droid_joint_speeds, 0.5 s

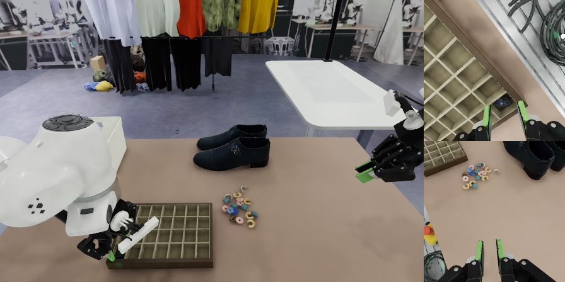R joints -11 -58 -1 -166 37 113 -91, 310 -339 207, 22 53 -82, 92 -38 0, 22. L joints -34 -39 -4 -172 -2 135 87, 229 229 46, 0 0 -100, -86 51 0, 43. Camera -95 4 577, 82 0 -57, 0 -100 0

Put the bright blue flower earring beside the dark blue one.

[0.00, 0.00, 0.00, 0.00, 0.00, 0.00, 0.00, 0.75, -0.10, 0.26, -0.02, 0.30, 0.02, -0.05, 0.09, 0.52]
